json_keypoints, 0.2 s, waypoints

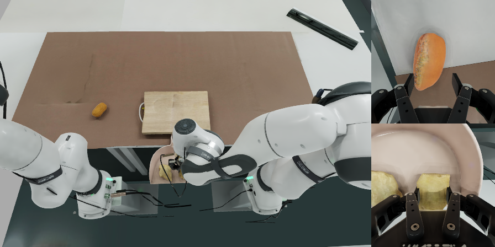R 33 -20 3, -19 0 -98, 0 -100 0, 47. L 268 876 100, 0 1 -100, 98 -17 0, 69. Camera -168 -1 920, 43 -3 -90, -2 -100 2
{"right": {"points": [56.1, -19.9, 121.1, 33.1, 13.2, 3.3, 33.2, -53.5, 3.4]}, "left": {"points": [267.5, 875.4, 220.0, 311.7, 868.2, 100.1, 224.0, 883.7, 99.9]}}

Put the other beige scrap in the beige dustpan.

{"right": {"points": [56.1, -19.9, 121.1, 33.2, 23.8, 3.2, 33.2, -64.1, 3.4]}, "left": {"points": [267.5, 876.0, 207.8, 320.7, 866.0, 88.0, 215.4, 887.1, 87.6]}}
